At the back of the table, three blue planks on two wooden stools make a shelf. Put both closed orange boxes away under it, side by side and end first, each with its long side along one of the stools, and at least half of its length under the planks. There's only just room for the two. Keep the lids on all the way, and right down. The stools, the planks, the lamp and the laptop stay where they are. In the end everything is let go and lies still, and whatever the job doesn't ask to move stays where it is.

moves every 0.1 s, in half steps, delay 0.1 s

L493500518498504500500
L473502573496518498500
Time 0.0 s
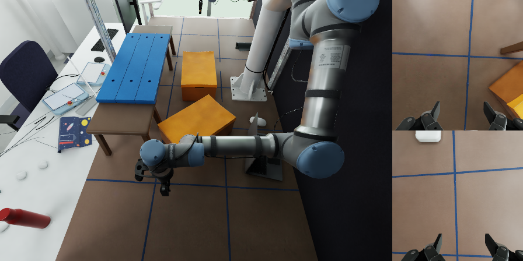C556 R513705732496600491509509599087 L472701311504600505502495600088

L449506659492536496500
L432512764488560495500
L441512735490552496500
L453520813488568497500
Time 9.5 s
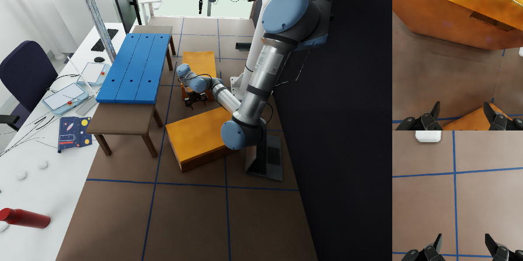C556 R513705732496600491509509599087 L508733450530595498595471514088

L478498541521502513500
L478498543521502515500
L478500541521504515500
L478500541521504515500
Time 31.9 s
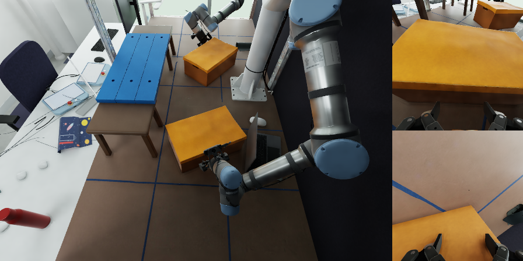C556 R534733626559579485563466570087 L521723352483576563592488538088

R527502487504506496500 L503544522491502484500
R514500499500504498500 L499538528493502486500
R500496510496502502500 L496530534493502488500
R493488518488502511500 L494520536496502492500
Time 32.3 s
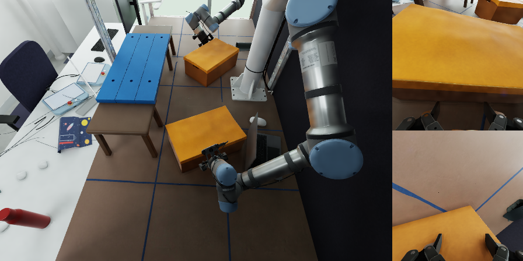C556 R537734625561578485565463567087 L522729354489579560591483539088

R489478527481502519500 L490514537
R487472529477502525500 L488508535
R491466528471502531500 L482504533500504500500
R495464526470500533500 L480502533500506502500
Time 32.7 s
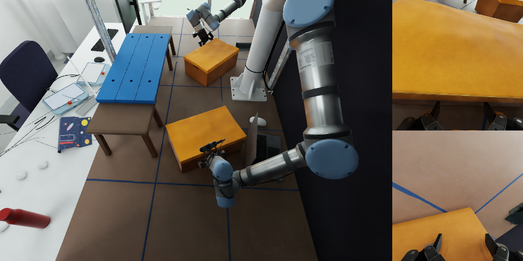C556 R536732628555581479567471568087 L521731358492580559590481538088

R499460524468500536500 L474500537500508502500
R503458524468500538500 L472498539500510504500
R507458522466498538500 L470498541500512504500
R509458522466498540500 L470498543498514504500
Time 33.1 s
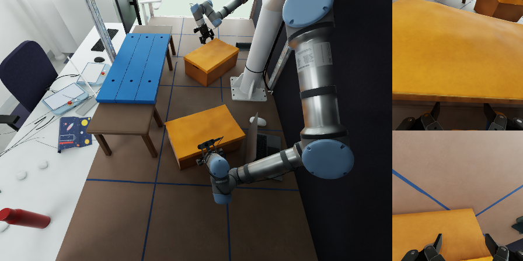C556 R536728631543585469570491571087 L519731361493580559591482536088

R511458521466498540500 L470498543498514504500
R513460523466498540500 L470498543498514504500
R517460523466496540500 L470496543500512504500
R519460523464494540500 L470496545500512504500
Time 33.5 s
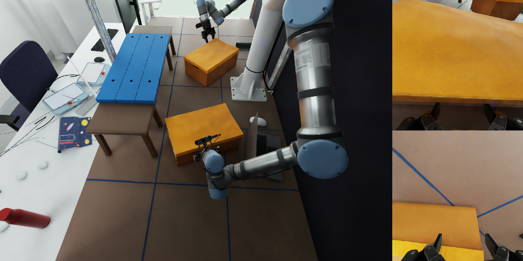C556 R536723633529585457569513571087 L515731366495581559594483531088

R525462521464492540500 L470496545500512504500
R527462519464490540500 L472496545500512504500
R533466514464486540500 L472498547500512504500
R537470512464484540500 L474498547500512502500
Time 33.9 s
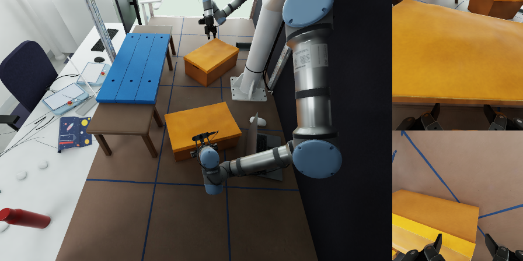C556 R539718636516582445563535570087 L512731371496581559595485527088

R542476506464480538500 L474498547500512502500
R546480504466478538500 L476498549500514502500
R548484500468474536500 L476498549500512504500
R550488496470474535500 L476498549500512504500
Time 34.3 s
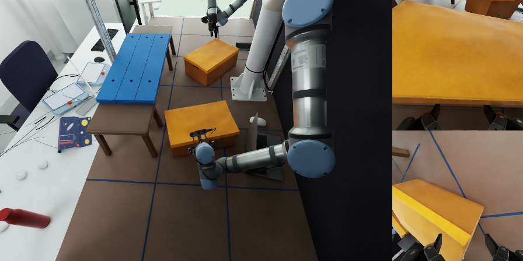C556 R543715636508575434550554568087 L509731376498581559596486522088

R550494494474472535500 L478498549500512504500
R550496490476472535500 L478498549498512504500
R549500488480472535500 L480498551498512502500
R547502486482474535500 L480498551500512502500
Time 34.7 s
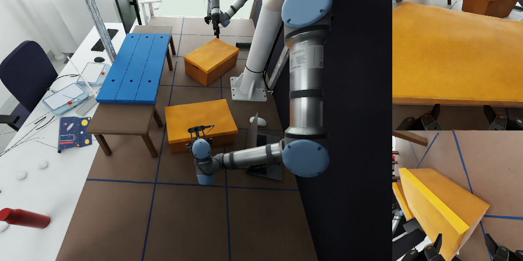C556 R549714635505568426533568565087 L506731381500581559598487518088

R547504486484474535500 L480498551500512502500
R547504484486474537500 L482498551500510502500
R545506484486476537500 L482498551500510504500
R545508482488476537500 L484498553500510504500
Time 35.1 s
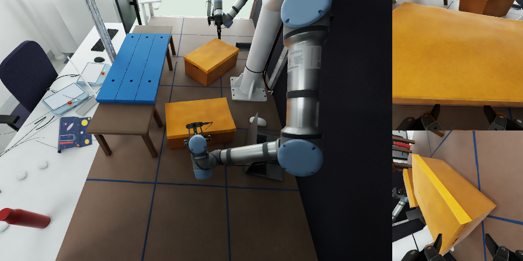C556 R554714633504563422515577563087 L504731386502581558598488514088

R545508480490478537500 L484498553500510504500
R543510480492478536500 L484498553500510504500
R543510480496480538500 L484498553500508502500
R543510478498480538500 L484498553500508502500
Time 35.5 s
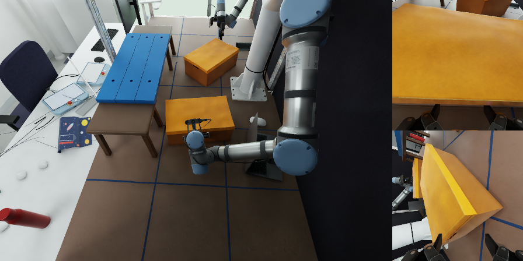C556 R559715631502560420497580560087 L502731392503581558599489510088

R543510478500480538500 L486498553500508502500
R541510478502482538500 L486498553500508504500
R541512476504482538500 L488498553500508504500
R539512476504482538500 L488498553500508504500
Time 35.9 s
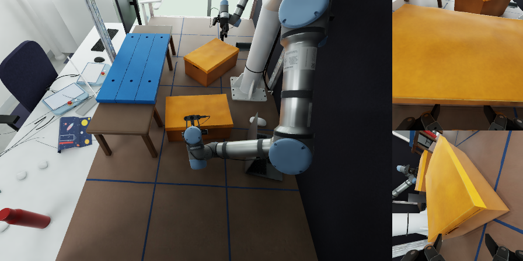C556 R564716628499559420479579558087 L501731398504582558599490507088

R539514476508484538500 L491498555500506502500
R539516476510484538500 L491498555500506502500
R537516476512486537500 L491498555500506502500
R537516476514486537500 L493498554500506502500
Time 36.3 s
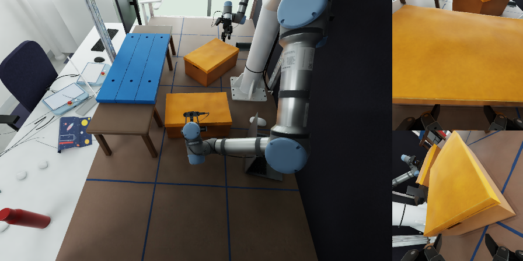C556 R569718625495561421463573558087 L499731403505582558600491504088

R537518476516486537500 L493498554500506504500
R535518474518486535500 L495498554500506504500
R535520474520488535500 L495498554
R533520474522488533500 L495498554
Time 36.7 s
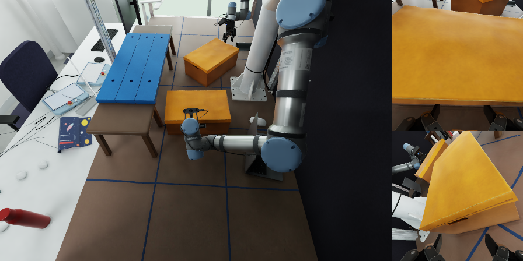C556 R573720622489564424449562560087 L499730409505582557600492502088

R533520474524488533500 L497498554
R529518477521490529500 L497498554500504502500
R525516479519492525500 L497500556
R521514481517494521500 L497498556
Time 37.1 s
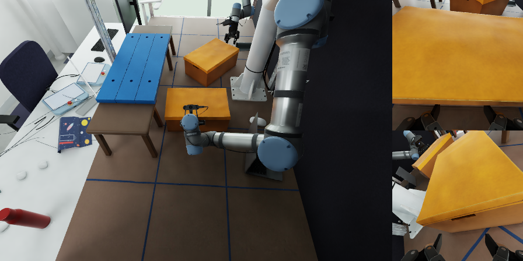C556 R577723619484569430439549562087 L498730415505582557600493501088

R517512485517494517500 L497498554502504502500
R512510489513496511500 L498498542
R508506494508498508500 L498498540
R506504496504498504500 L498498538500504502500
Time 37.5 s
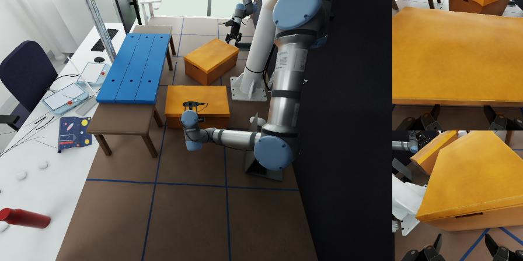C556 R579724617480572434435540564087 L498730421505582557600494500088

L498498538
L498498538
L498498536
L498500534500504502500
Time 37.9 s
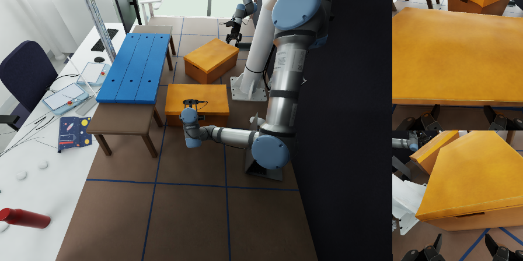C556 R579724616479573435434539564087 L497730424506582557600494499088

L498500532
L499500528
L499498526
L499498524
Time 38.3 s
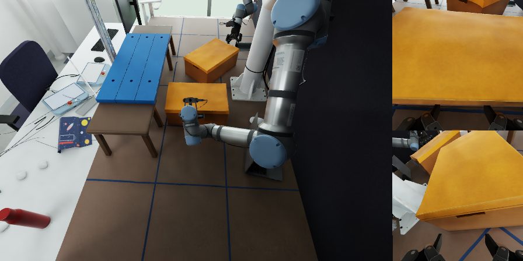C556 R579725616479573435434538564087 L497730427506582557600494498088

L499498522
L499498520
L501498520
L501498518
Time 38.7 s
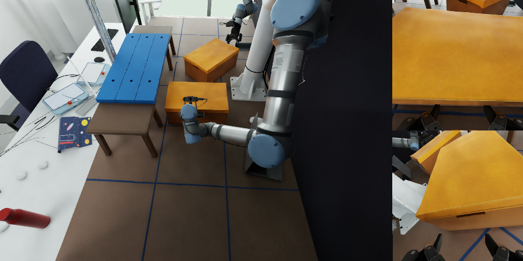C556 R579725616479573435433538564087 L497730430506582557600495498088

L501498518502502500500
L501498516
L501498516
L501500514
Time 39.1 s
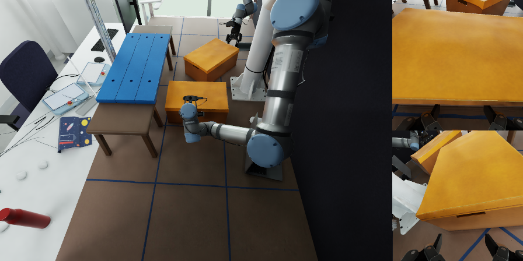C556 R579725616479573435433538564087 L497730431506582557600495497088

L501500512
L501500512500502502500
L501500512
L501500512
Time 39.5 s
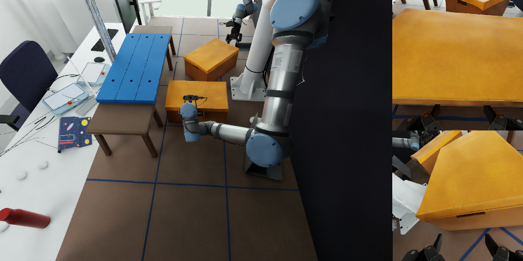C556 R579724616479573435434539564087 L497730432506582558600495497088

L501498514
L501498514
L501498514
L501498512
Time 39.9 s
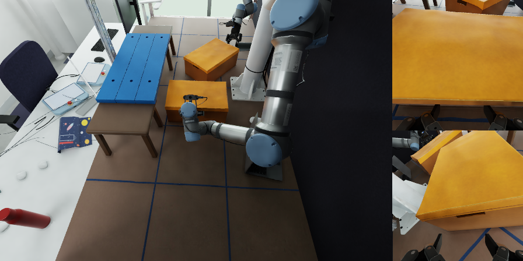C556 R579724616479573435434539564087 L497730433506582557600495497088

L500500510
L500500508
L500500508
L500498506
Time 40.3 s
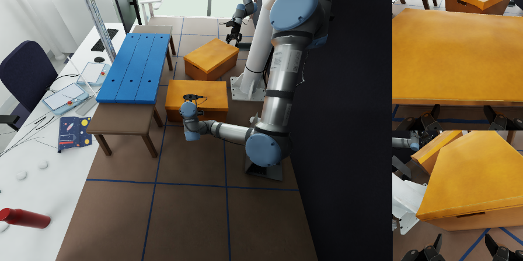C556 R579724616479573435434539564087 L497730434506582557600495496088

L500498504
hold
hold
hold
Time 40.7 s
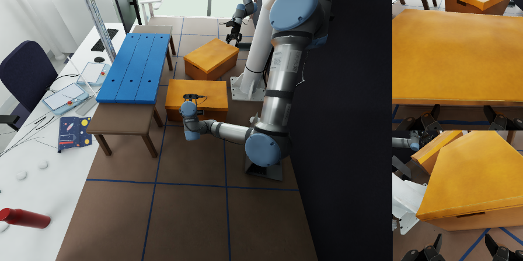C556 R579724616479573435434539564087 L497730435506582557600496496088

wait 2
R504506492508500506500 L501500488498502500500
R507512484517500511500 L505500476
R513518475525500517500 L515500469494502502500
R517522471531500519500 L524500465490502502500
R519524471535498520500 L530498467488504505500
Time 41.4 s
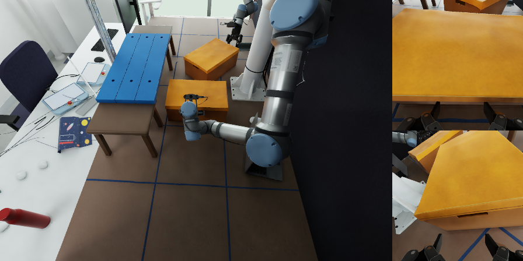C556 R580726615476576439432532566087 L497730433506582557600496495088

R516524467535498520500 L537498472486504505500
R514524465533498520500 L541500476486504505500
R506518464527498517500 L545500480486502505500
R496514462519500511500 L547500480486502505500
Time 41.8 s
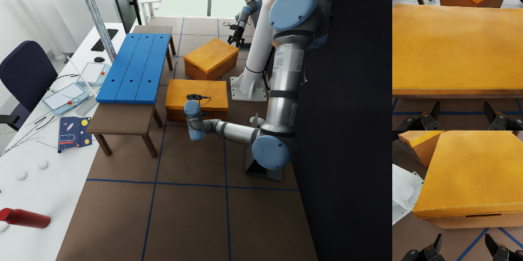C556 R582729612470582450430516569087 L501730430505585552600498494088

R488508463512500507500 L547498482486500505500
R482504465508500506500 L547498484486500505500
R480502467 L547498484486500505500
R480500465502502502500 L547498486486498505500
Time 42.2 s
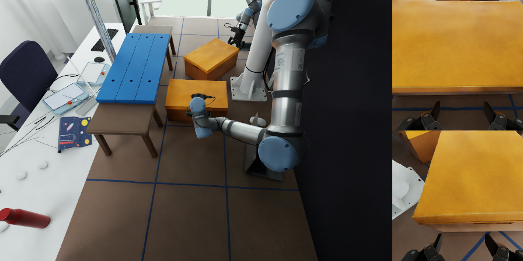C556 R581731608467583456429509570087 L507729428504588548600499493088

R482500461500506500500 L547500486486496505500
R482500457500508500500 L549500486486496505500
R482498455500508500500 L549500486486494505500
R482498453498510500500 L549500486486494505500
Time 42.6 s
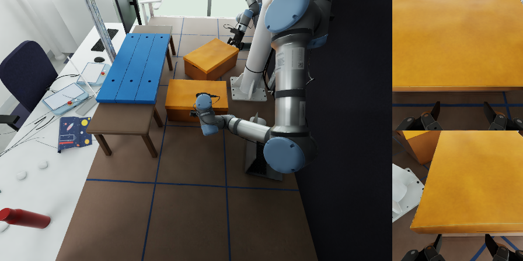C556 R579731604466584457430508571087 L513729427502590543600501494088

R482498453498510498500 L549500486486494505500
R482498453498510498500 L549500488488494505500
R482498455498510498500 L547498488488494505500
R480498453498510498500 L547498488488492505500
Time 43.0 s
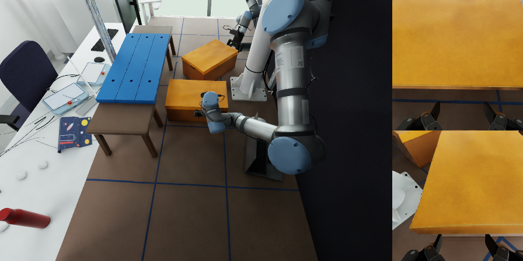C556 R576731598464584458433508574087 L519729425499593538600503496088

R478498453498510500500 L548498490490490504500
R478498453500510500500 L548500490490488504500
R476498453500512500500 L548500490490488504500
R476498453500512500500 L548500490490486504500
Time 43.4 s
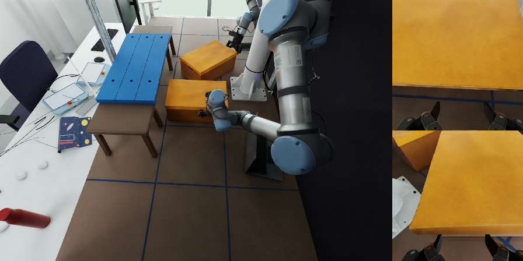C556 R574731593463584460436508576087 L524729424496594534600505500088

R476498451498512500500 L548500490490486504500
R476498451498510498500 L548500490490486504500
R478496453498510498500 L548500492490486504500
R476496453498510498500 L548500492492484506500
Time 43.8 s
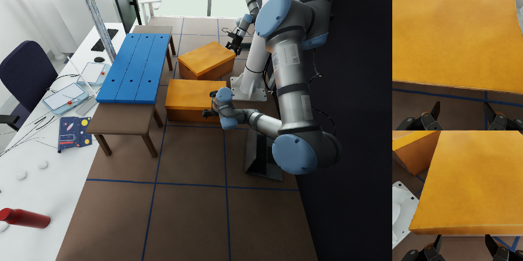C556 R571731588461584461440508579087 L530728424492595530600507505088

R476496455498510500500 L548500494492482506500
R474498455498510500500 L548500494494478506500
R474498455498510500500 L548500494494478506500
R474498455498510500500 L548500496496476506500
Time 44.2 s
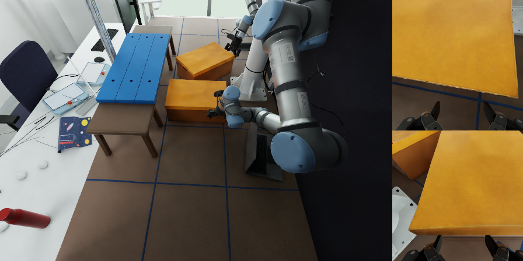C556 R568731583460583463443509582087 L536728423488596526599509512088

R474498455500512500500 L546500496496474506500
R474500457500512500500 L546500498498472506500
R472500457500512500500 L546500500498470506500
R472500457498510498500 L546500500498470508500
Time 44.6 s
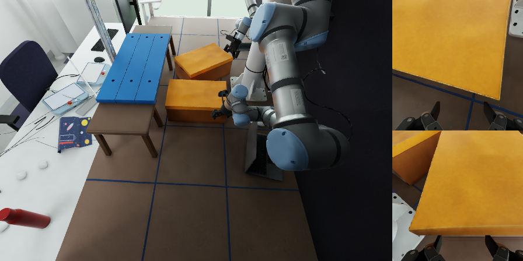C556 R565731578458583464447509584087 L542728423483596523597512522088

R470500457498510498500 L546500504500466508500
R470500457498510498500 L546500506502464508500
R470500459498510500500 L546500508504462508500
R470500459500510500500 L545502510506460510500
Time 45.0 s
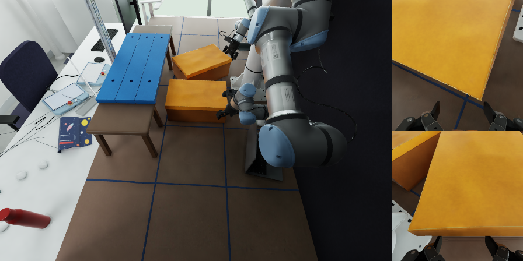C556 R562731573457583466450510586087 L547728424477595521592515536088

R470500459500510500500 L545502512506458510500
R468500461500510500500 L541502516510454510500
R468500461500510500500 L541502518510452510500
R466498462498510500500 L537502522514450509500
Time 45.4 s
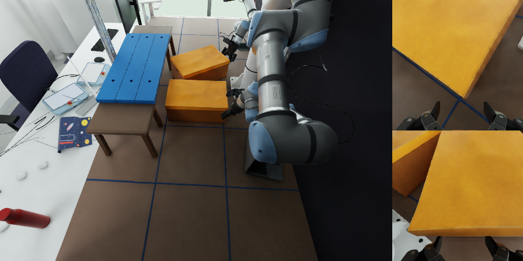C556 R558731569455583467454510588087 L553729426470593519584517552088

R466500462498510500500 L535502526514448509500
R466498462498510500500 L531502531516448509500
R466500462498510500500 L530502537518448509500
R464500464500510500500 L526502541520450509500
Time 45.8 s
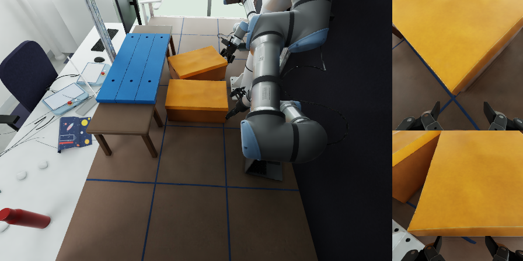C556 R554731564454583469458510590087 L557729429462591517570516569088

R464500464500510498500 L522502543520452509500
R464500464500508498500 L518502545520454509500
R462500464500508498500 L514502547520456507500
R462500466498508500500 L512502547520458507500
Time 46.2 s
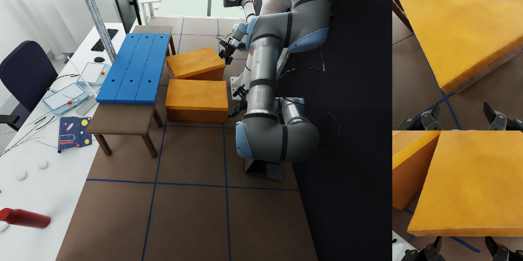C556 R550731560453583470461511592087 L560729434455588516554512583088

R462500466498508500500 L510502548518460505500
R462500466498508500500 L508502548518462505500
R462498468498508500500 L506502548518464505500
R462498468500508500500 L502502546516468505500
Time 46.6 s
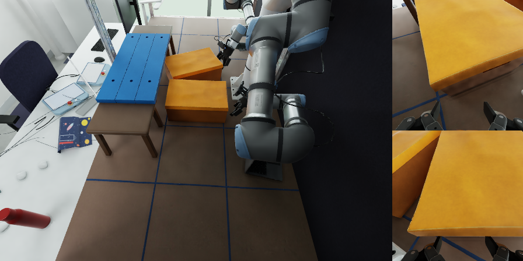C556 R546731556452583471464511593087 L561729439451586515539506592088

R463498470500508500500 L500502544514472503500
R465500472500508500500 L500502540512474503500
R467500476500506500500 L500504536510478502500
R471500477498506500500 L498504534508480502500
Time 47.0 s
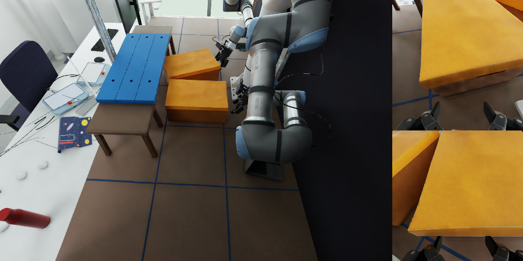C556 R541731553452583473467511594087 L561729445448584514527501596088

R475500481 L497504528506484502500
R477500483 L497504524506486502500
R479500485500504500500 L495502522504488502500
R481500485 L495502520504490502500
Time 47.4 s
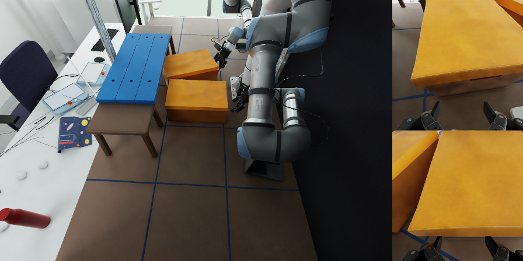C556 R538731550451583473469512594087 L561730449446583513520498598088

R481498487500504500500 L495502518502490500500
R483498487 L495502516502492500500
R483498489 L497504514502492500500
R485500489500504500500 L497504514502492500500
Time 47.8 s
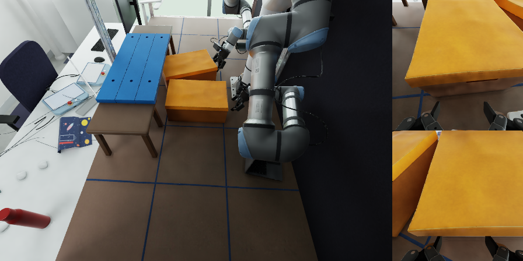C556 R536731549451583474470512595087 L561730451446583512516496599088

R488500491 L497504512502494500500
R490500490 L496504510
R490500492 L498502506
R490500492 L498502504
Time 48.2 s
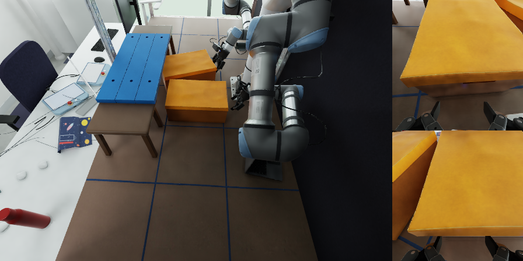C556 R535731548450583475472512595087 L561730453446583511513495599088

R492498492
R492498492
R492498492498502500500
R492500492 L500504498
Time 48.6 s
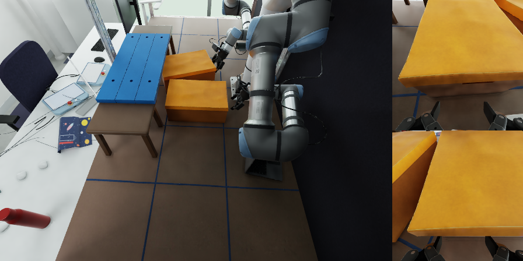C556 R534731547450583475472512595087 L561730454446583511513495599088

R492500494
R492498492
R492498492
R492498492
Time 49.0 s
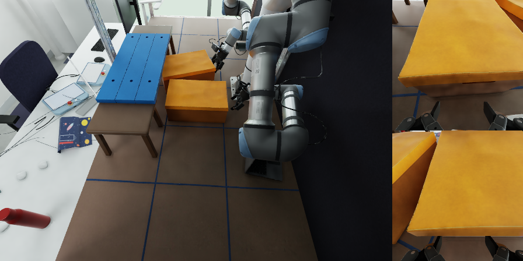C556 R533731547450583475472512595087 L561730454445583511513495599088

R492498492
R492498494500502500500
R494498494
R496498496
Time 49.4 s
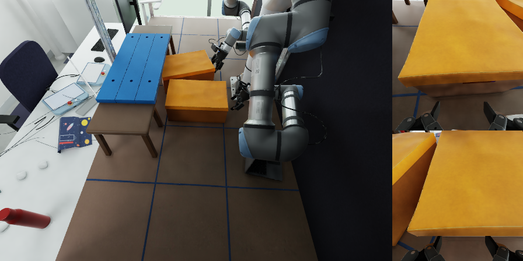C556 R532731546450583475473512595087 L561730453445583511513495599088

R498500496
hold
hold
hold
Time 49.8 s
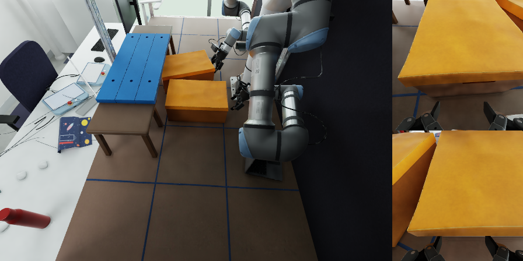C556 R532731546450583475473512596087 L561730454445583511513495599088

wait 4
R490498494500502500500 L496500510502496500500
R479500489 L493500522502492500500
R469500483500506498500 L490500533502488498500
R465502480498506498500 L486502541502486498500
R463502478498508498500 L486502541502486498500
R461500476498508500500 L478502535502488498500
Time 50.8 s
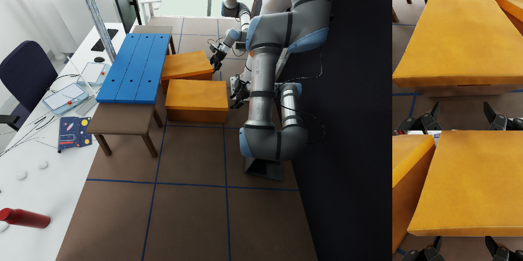C556 R528731544450583476475513596087 L560730457445583510509494599088

R461500476500508500500 L473502527502492498500
R459500476500506500500 L467502520500494500500
R459502476500506500500 L465502512
R459502476500506498500 L462502506
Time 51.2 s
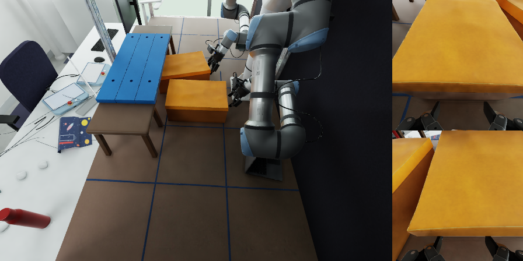C556 R524731541449583477478513597087 L557730460446584508505494600088

R459502476498508498500 L462502504
R457502476498508498500 L462502502
R459502478498508500500 L462502500500502500500
R457502478500508500500 L458502500
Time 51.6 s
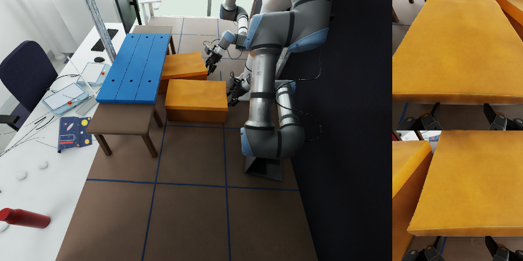C556 R518731538448583479481514597087 L552730461445583507504494600088

R457502480500508500500 L456502498
R457500480500508500500 L452502496
R457500480500508498500 L450502496500502500500
R457500480498508498500 L450502496
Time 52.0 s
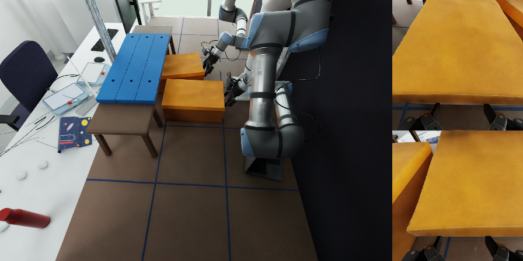C556 R513731536448583480485514598087 L547730461446583508505494600088

R457502478498508498500 L450502496
R457502478498506500500 L450502498500504500500
R457502480500506500500 L450500498
R457502480500506500500 L450500498
